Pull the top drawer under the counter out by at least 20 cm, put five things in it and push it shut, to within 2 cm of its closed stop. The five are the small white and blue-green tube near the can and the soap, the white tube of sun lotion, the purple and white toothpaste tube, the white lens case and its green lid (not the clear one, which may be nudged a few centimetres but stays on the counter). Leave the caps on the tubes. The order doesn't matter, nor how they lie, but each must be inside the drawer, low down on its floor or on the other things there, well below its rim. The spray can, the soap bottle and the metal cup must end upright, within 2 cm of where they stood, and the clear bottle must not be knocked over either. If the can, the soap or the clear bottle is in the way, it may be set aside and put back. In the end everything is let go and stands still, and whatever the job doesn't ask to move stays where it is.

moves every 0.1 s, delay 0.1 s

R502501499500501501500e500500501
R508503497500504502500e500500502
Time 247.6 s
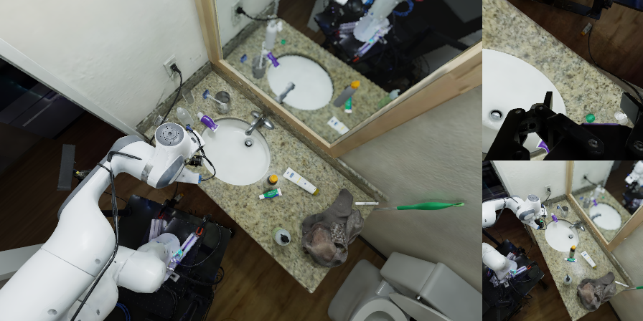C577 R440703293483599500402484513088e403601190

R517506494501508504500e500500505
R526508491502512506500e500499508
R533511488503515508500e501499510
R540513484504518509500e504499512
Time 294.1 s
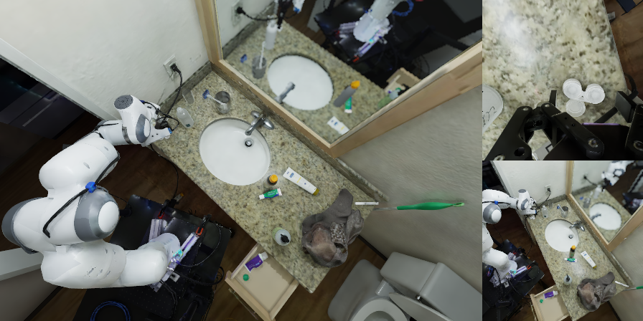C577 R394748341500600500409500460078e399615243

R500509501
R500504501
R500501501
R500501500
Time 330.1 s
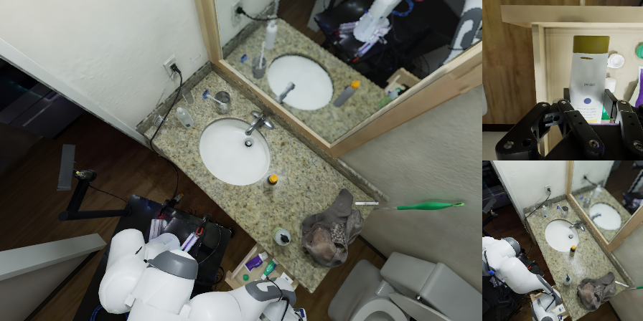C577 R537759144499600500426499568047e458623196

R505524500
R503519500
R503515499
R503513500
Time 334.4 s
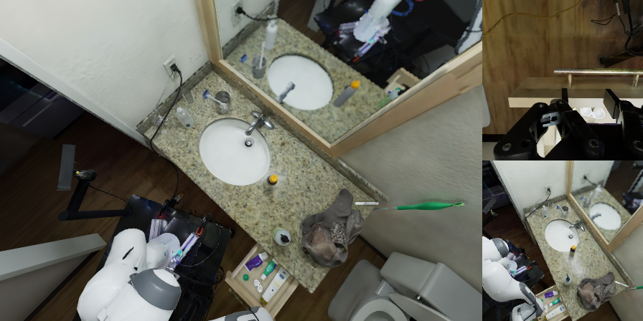C577 R508752121499600499426500568051e446614188

R481522487
R484526488
R491530491500500499495
R497531496501500499495
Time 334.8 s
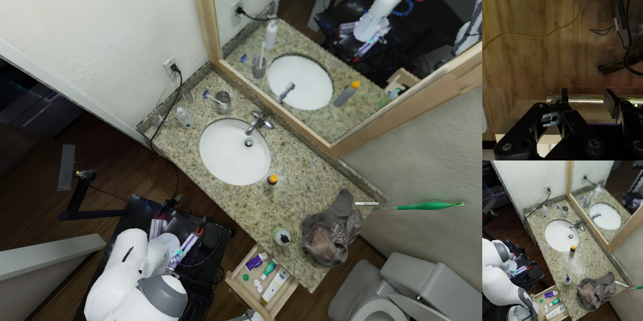C577 R501762116499600500426500568051e450618184

R498534497
R505533502
R512530509
R511518510
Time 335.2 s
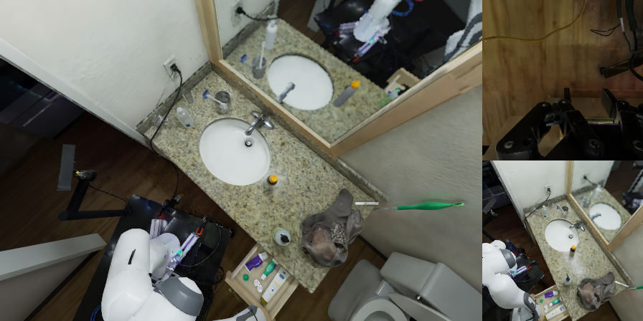C577 R502775117499600500426499568046e457624181

R508507507
R508498506501500498500
R511498511502500498500
R510501512502500498500
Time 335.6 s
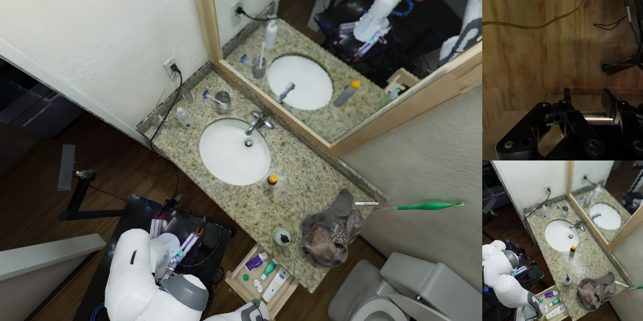C577 R505777120500600500426500567046e459626182

R517501519504500496500
R525501527507500494500
R524500526507500494500
R522500524506500495500
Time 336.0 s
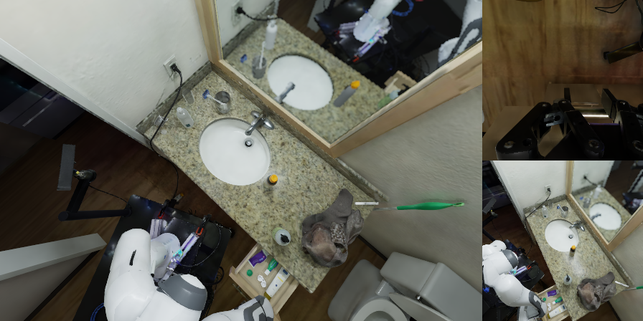C577 R513778129506600507426500568046e459626181

R521501524506500495500
R524501526507500494500
R527500529507500493500
R527501528507500493500
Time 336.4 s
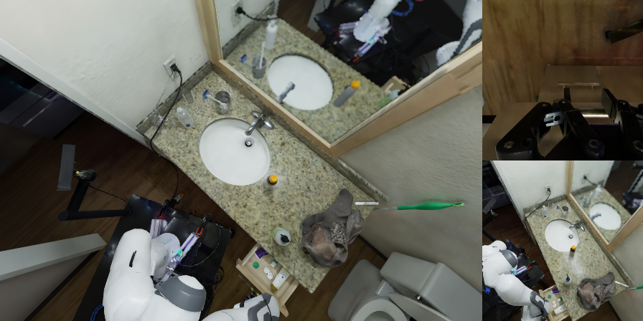C577 R522778138514598515427500568046e459626181

R526501527507499494500
R526501526507499494500
R526500526507500493500
R526500526506500493500
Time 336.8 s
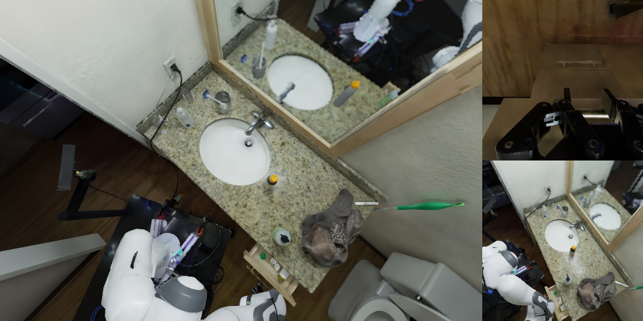C577 R531778149522595524426499568046e460628180

R526500527506500494500
R527500528507500494500
R526500527507500493500
R516499515504500495500
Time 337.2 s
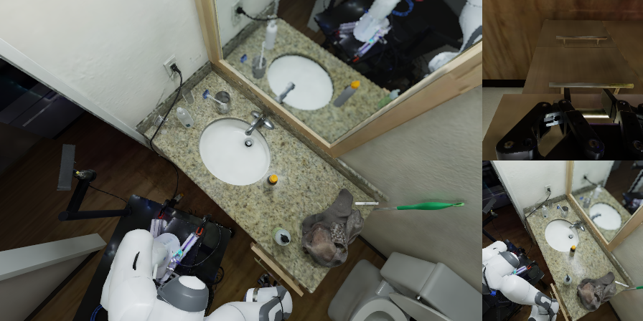C577 R542779160529590532426499568046e462630179

R512499511503500497500
R513499512504500497500
R514500512504500497500
R513500512502500497500
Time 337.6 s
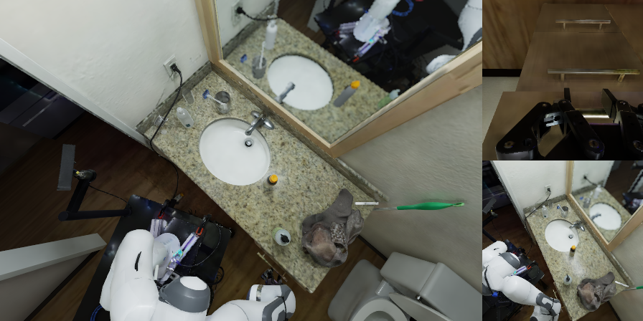C577 R546779165532588536426499568046e463631179

R511498510
R509498508
R508498507
R507498506
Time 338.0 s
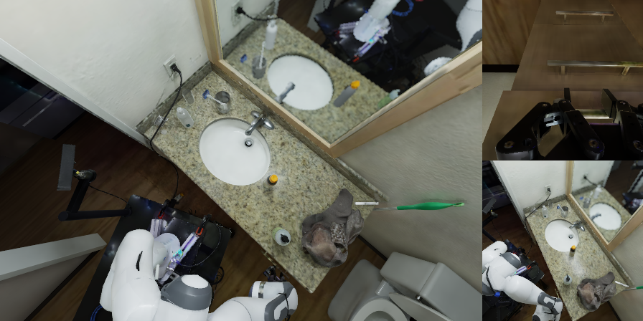C577 R548779167533587536426500568046e464632179

R508498507
R508498507
R508498507
R507498506
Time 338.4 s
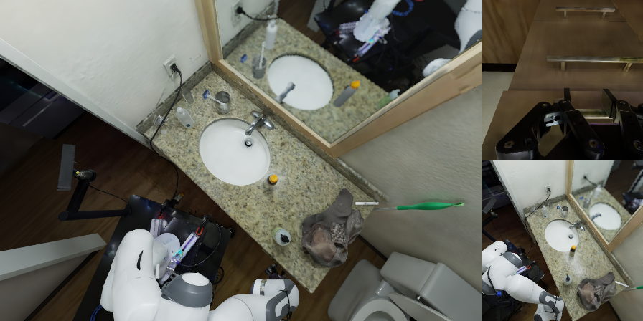C577 R550779170533587536426500568046e465633180

R505498504
R504499502
R503499501
R503499501
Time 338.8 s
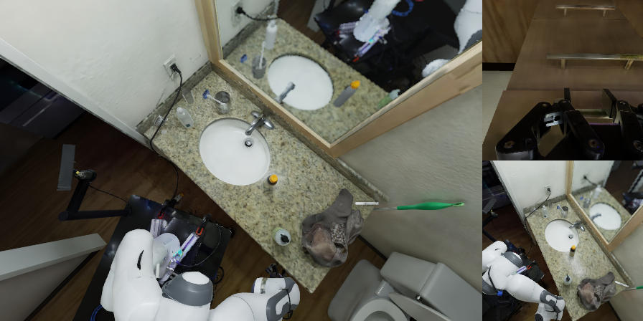C577 R551779170533587536426500568046e465633180

R503498501
R502498501
R502498501
R502498501
R502498501
R502498501
R502499501
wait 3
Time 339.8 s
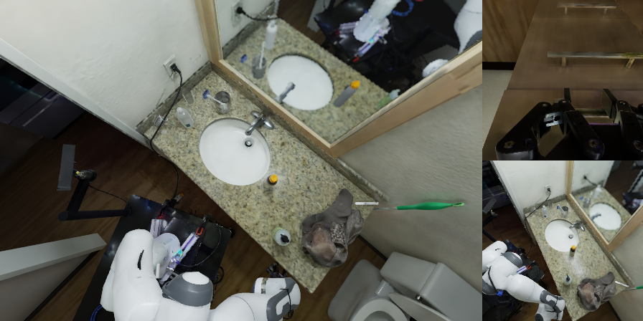C577 R552779171534587536426500568046e464632180

hold
R494490494501500500509
R488480488501500500509
R479467479500500500523
R474462475500500501516
R474465477500500501528
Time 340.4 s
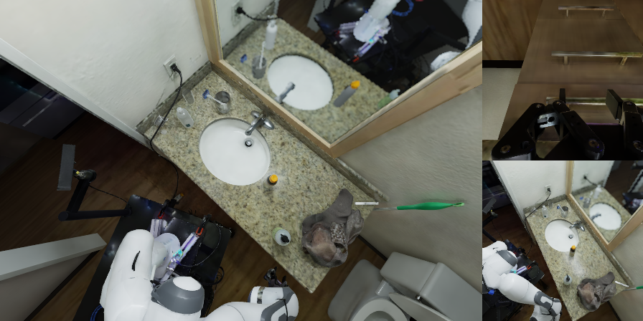C577 R546767163535586537427500568066e457625180

R477468479500499501519
R484482488500499501514
R491492495500500501505
R496501498
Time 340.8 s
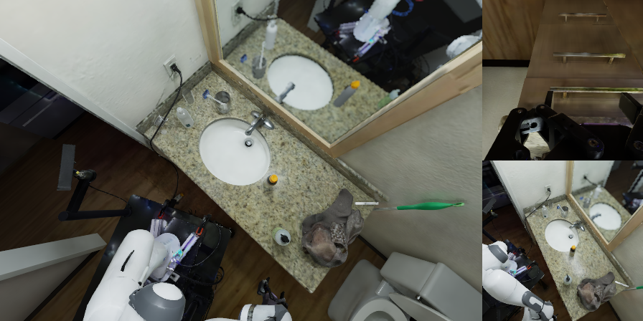C577 R540757157535586537426500568087e449618180

R497502498
R498501499
R498501499
R498501499
R498501499
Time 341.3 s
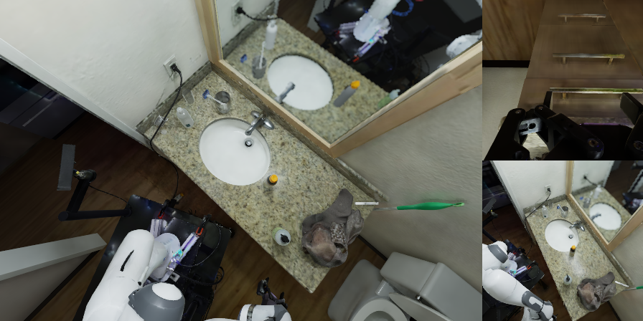C577 R539757157534586537426500568088e449618180

hold
hold
hold
hold
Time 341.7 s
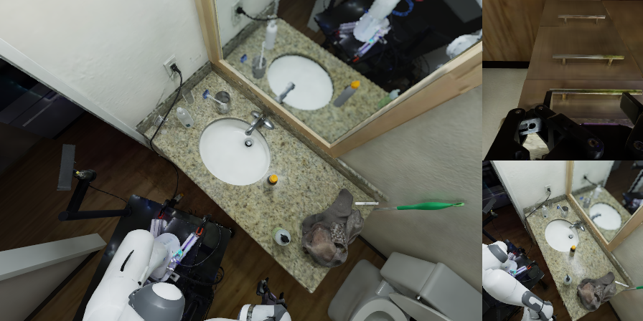C577 R539757157534586537426500568088e449618180

hold
hold
hold
hold
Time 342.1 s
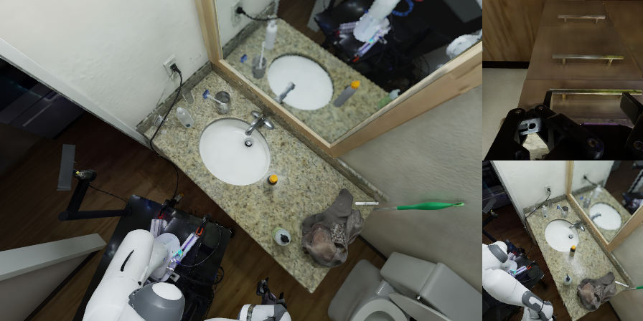C577 R539757157534586537426500568088e449618180

hold
hold
hold
hold
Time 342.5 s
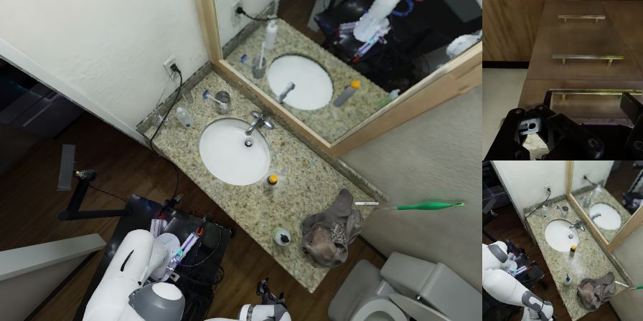C577 R539757157534586537426500568088e449618180

done
